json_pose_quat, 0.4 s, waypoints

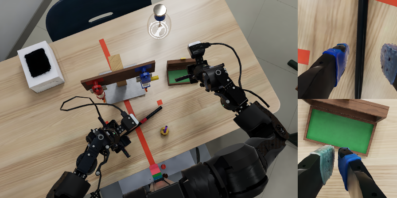R 331 -249 134, 48 1 -88, -6 -100 -4, 2. L 225 54 55, 9 -33 -94, -97 -26 0, 29. Camera 76 21 1105, 21 -9 -97, -39 -92 0
{"right": {"position": [0.331, -0.249, 0.134], "rotation": [0.014, -0.969, 0.033, -0.245], "gripper": 0.002}, "left": {"position": [0.225, 0.054, 0.055], "rotation": [0.104, 0.782, -0.599, 0.139], "gripper": 0.029}}

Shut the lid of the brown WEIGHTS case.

{"right": {"position": [0.378, -0.253, 0.129], "rotation": [-0.007, -0.978, 0.098, -0.186]}, "left": {"position": [0.225, 0.054, 0.056], "rotation": [0.103, 0.779, -0.601, 0.145], "gripper": 0.030}}
